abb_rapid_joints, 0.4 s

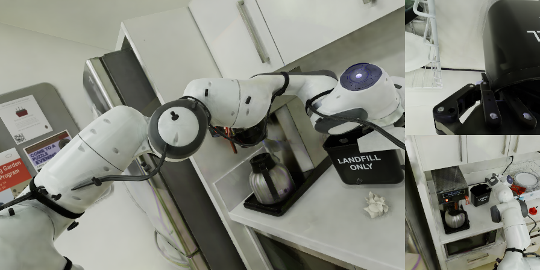R joints -31 70 -11 -51 64 148 -74, 756 -511 138, 70 -4 -71, 11 99 5, 8. Camera -43 -522 472, 75 65 -11, 54 -71 -45
MoveAbsJ [-31.2,69.5,-11.2,-51.4,64.5,148.4,-74.3], vmax, fine, tool0;
g_MoveTo 7.9;

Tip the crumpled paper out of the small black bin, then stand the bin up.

MoveAbsJ [-31.0,66.6,-11.4,-55.0,64.7,148.1,-75.0], vmax, fine, tool0;
g_MoveTo 48.8;
